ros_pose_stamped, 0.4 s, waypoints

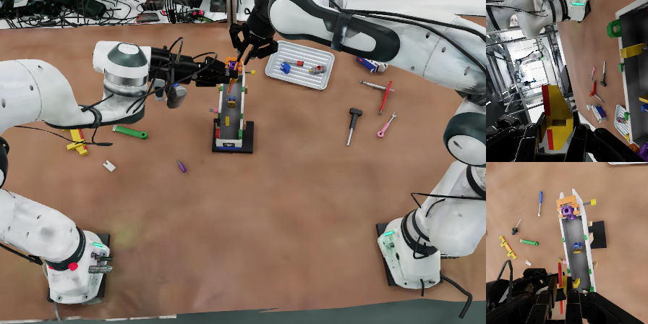R 411 -12 438, -1 37 -93, -23 -91 -35, 18. L 385 21 392, 2 -95 -31, 23 31 -92, 38. Camera -271 20 1221, 43 -2 -90, -4 -100 0
right_pose: {position: {x: 0.4107, y: -0.0124, z: 0.4385}, orientation: {x: -0.976, y: 0.114, z: 0.028, w: 0.185}}
right_gripper: {position: 0.0176}
left_pose: {position: {x: 0.3849, y: 0.0205, z: 0.3915}, orientation: {x: 0.090, y: 0.805, z: -0.581, w: 0.075}}
left_gripper: {position: 0.0379}

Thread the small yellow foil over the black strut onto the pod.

right_pose: {position: {x: 0.4153, y: -0.0032, z: 0.4225}, orientation: {x: -0.976, y: 0.114, z: 0.028, w: 0.183}}
right_gripper: {position: 0.0182}
left_pose: {position: {x: 0.3857, y: 0.0211, z: 0.3915}, orientation: {x: 0.090, y: 0.805, z: -0.582, w: 0.075}}
left_gripper: {position: 0.0004}
